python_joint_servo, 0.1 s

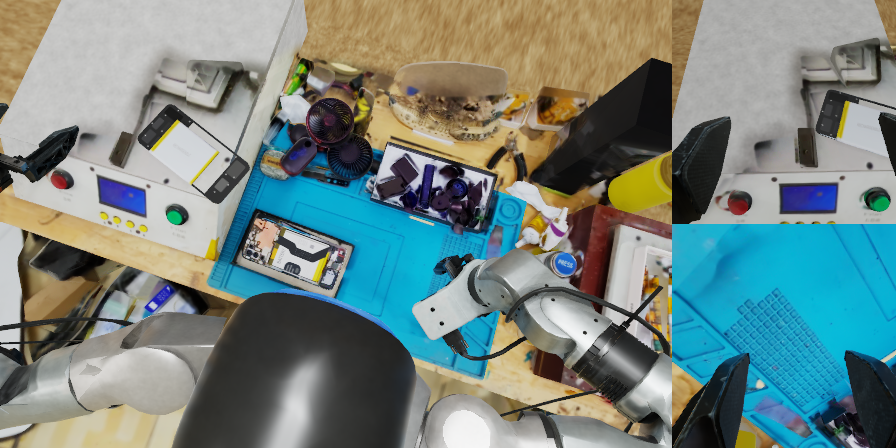R joints -78 -87 89 -44 2 6 59, 170 -139 81, -3 14 -99, 61 79 9, 52. L joints 58 66 106 -14 -65 70 -47, 163 385 268, 85 0 -53, 0 -100 0, 82. Camera 88 7 702, 18 6 -98, 34 -94 0
right.servo_j([-1.362, -1.527, 1.546, -0.762, 0.033, 0.111, 1.031])
right.gripper.move(0.052)
left.servo_j([1.010, 1.159, 1.855, -0.243, -1.135, 1.230, -0.813])
left.gripper.move(0.082)

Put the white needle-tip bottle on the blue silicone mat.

right.servo_j([-1.321, -1.746, 1.550, -0.730, 0.196, 0.081, 0.990])
